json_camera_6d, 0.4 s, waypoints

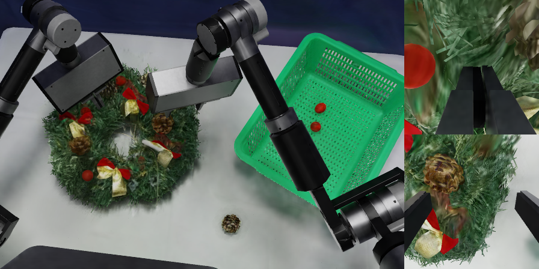R -37 -50 934, -17 29 94, 94 -23 24, 56. L -214 -58 1014, 16 49 86, 77 -60 20, 0. Camera 974, 0 -38 -92
{"right": {"position": [-0.037, -0.050, 0.934], "rotation": [-0.289, -0.928, 0.235, 0.942, -0.232, 0.243], "gripper": 0.056}, "left": {"position": [-0.214, -0.058, 1.014], "rotation": [-0.612, -0.633, 0.474, 0.774, -0.602, 0.197], "gripper": 0.000}}

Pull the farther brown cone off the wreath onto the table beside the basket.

{"right": {"position": [-0.072, -0.038, 0.941], "rotation": [-0.362, -0.903, 0.232, 0.920, -0.307, 0.243], "gripper": 0.057}, "left": {"position": [-0.216, -0.055, 1.015], "rotation": [-0.611, -0.633, 0.476, 0.777, -0.597, 0.203], "gripper": 0.000}}
